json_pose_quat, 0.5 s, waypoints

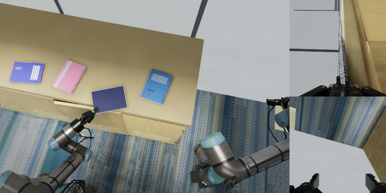R 370 -861 405, 48 0 -88, 3 100 2, 88. L 448 207 412, 56 -83 0, 0 0 -100, 10. Camera 6 -21 1753, 34 -5 -94, -14 -99 0
{"right": {"position": [0.370, -0.861, 0.405], "rotation": [0.248, 0.019, 0.969, 0.005], "gripper": 0.088}, "left": {"position": [0.448, 0.207, 0.412], "rotation": [0.208, -0.207, 0.676, -0.676], "gripper": 0.010}}

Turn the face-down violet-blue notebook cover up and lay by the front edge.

{"left": {"position": [0.467, 0.199, 0.479], "rotation": [0.390, -0.008, 0.708, -0.589], "gripper": 0.000}}
